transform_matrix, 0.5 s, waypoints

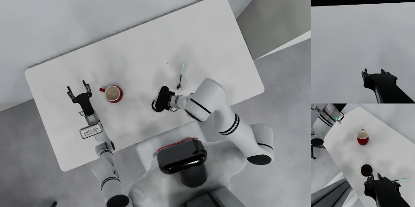R 267 -60 151, 21 22 -95, 72 -70 0, 21. L 483 272 257, 95 -6 31, -3 -100 -9, 62. Camera 229 9 1301, 4 -2 -100, -42 -91 0
right matrix: 0.662 0.718 0.213 0.267 0.683 -0.696 0.222 -0.060 0.308 -0.001 -0.951 0.151; gripper: 0.021
left matrix: -0.316 -0.030 0.948 0.483 -0.077 -0.995 -0.057 0.272 0.946 -0.091 0.312 0.257; gripper: 0.062

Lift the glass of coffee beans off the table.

right matrix: 0.662 0.718 0.212 0.288 0.683 -0.696 0.222 -0.051 0.307 -0.002 -0.952 0.078; gripper: 0.020
